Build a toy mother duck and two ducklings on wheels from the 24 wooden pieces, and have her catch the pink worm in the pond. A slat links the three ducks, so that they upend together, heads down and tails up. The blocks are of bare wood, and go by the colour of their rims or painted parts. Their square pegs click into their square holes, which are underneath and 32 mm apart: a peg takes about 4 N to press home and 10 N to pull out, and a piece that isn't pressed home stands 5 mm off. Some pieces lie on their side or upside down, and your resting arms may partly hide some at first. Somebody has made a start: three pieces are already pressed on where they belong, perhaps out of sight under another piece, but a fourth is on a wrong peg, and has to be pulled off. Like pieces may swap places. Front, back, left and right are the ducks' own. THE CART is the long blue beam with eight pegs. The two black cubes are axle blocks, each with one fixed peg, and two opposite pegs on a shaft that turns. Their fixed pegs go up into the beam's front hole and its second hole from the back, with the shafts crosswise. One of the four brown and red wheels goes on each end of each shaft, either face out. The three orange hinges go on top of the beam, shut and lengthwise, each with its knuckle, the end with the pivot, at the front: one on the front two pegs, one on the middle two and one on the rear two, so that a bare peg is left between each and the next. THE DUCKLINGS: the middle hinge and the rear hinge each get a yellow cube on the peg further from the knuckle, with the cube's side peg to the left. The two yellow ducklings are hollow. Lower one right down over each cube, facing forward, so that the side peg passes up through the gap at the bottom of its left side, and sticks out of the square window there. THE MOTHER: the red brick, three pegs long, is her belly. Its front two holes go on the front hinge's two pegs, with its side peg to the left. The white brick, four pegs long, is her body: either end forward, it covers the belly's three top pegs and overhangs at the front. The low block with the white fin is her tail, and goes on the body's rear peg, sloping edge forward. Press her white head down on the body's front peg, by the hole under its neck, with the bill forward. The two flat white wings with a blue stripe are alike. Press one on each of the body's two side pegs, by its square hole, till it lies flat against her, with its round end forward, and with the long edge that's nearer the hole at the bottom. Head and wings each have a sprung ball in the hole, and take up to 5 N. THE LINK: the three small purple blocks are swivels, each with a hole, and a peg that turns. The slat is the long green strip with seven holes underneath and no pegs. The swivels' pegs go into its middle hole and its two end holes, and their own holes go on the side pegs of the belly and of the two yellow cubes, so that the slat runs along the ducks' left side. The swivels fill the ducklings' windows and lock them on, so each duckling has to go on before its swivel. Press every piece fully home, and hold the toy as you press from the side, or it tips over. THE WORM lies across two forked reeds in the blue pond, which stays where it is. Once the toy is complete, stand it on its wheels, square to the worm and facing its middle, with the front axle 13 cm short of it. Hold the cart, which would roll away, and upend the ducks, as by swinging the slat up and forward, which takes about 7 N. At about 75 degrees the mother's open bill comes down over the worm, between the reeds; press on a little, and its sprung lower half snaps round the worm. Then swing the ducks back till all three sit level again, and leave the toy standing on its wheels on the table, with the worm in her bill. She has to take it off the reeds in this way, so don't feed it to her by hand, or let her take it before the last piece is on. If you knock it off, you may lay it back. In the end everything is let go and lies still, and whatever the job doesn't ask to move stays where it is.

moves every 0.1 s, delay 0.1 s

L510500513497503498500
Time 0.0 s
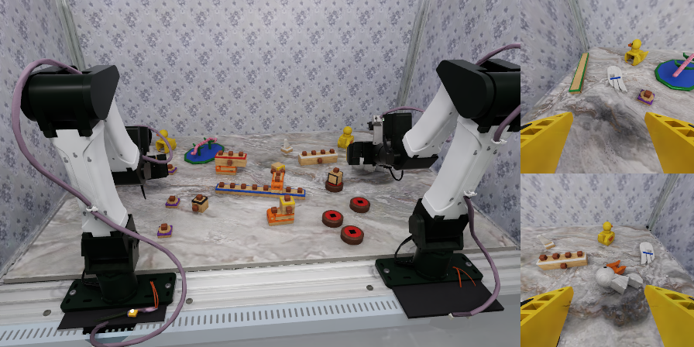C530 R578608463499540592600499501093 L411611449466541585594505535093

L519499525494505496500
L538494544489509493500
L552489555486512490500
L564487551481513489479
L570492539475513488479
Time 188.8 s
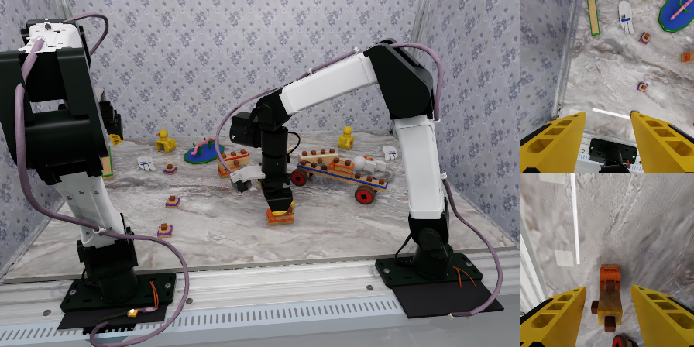C530 R506618409499600498482502598058 L408578413490593536595499530058

R501502501
hold
hold
hold
hold
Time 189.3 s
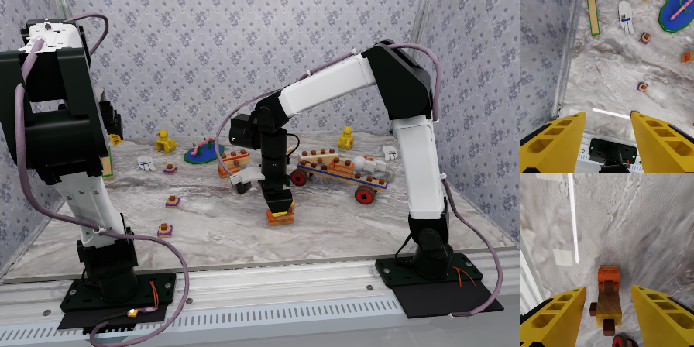C530 R506619409500600499483501599058 L408578413490593536595499530058

R500506500
R500513500
R500519500
R499521501
R497518502
R497514502
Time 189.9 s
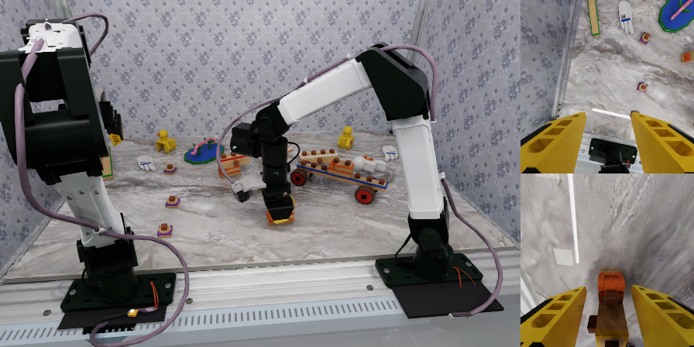C530 R507624409501600499483501599058 L408578413490593536595499530058

R496508502
R497504502
R497501502
hold
hold
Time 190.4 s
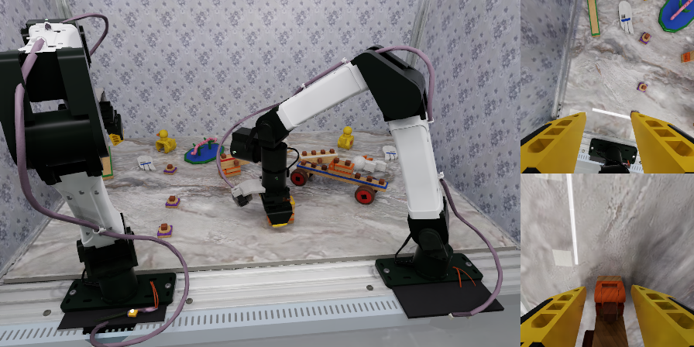C530 R506627409500600499483500599058 L408578413490593536595499530058

hold
R499500501500499500460
R500500501500499500460
R499499501500499500461
R499499500500500500469
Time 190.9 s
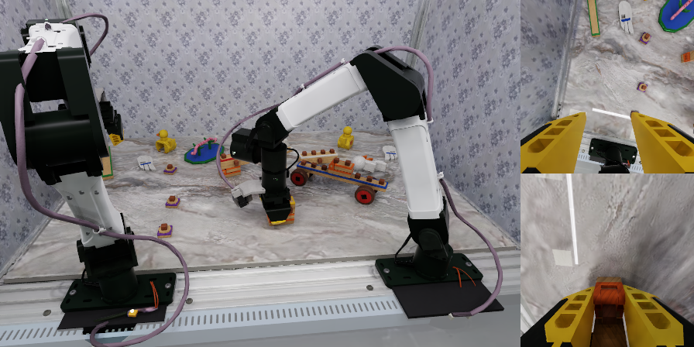C530 R507627409500600499483501599031 L408578413490593536595499530058

R499499500500500500469
R499499500500500500469
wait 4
R500485502
R500471503
R509451515501504502490
R522437526501508503490
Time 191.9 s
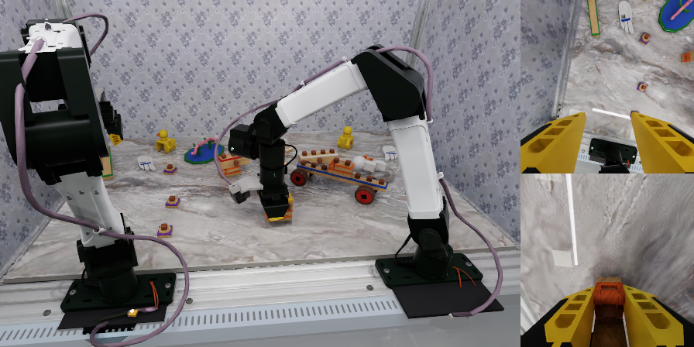C530 R505624410499600500483500599031 L408578413490593536595499530058

R538427535503512505490
R547418539504514507490
R555419534505513507490
R559424528505513506490
R570439522504514503490
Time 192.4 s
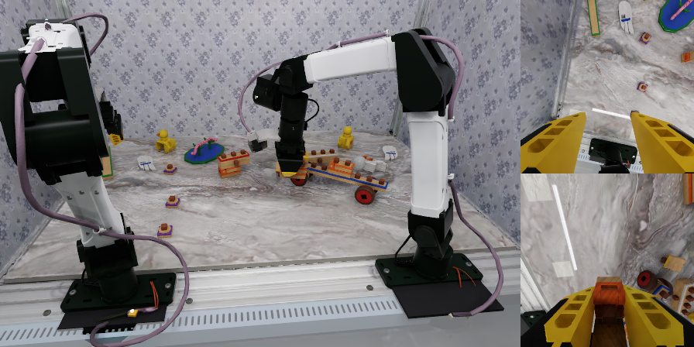C530 R516600427491599507502493600031 L408578413490593536595499530058

R577451519503516502490
R583474514500517499490
R584492512497518498490
R580518503493517497490
R575537495490516496490
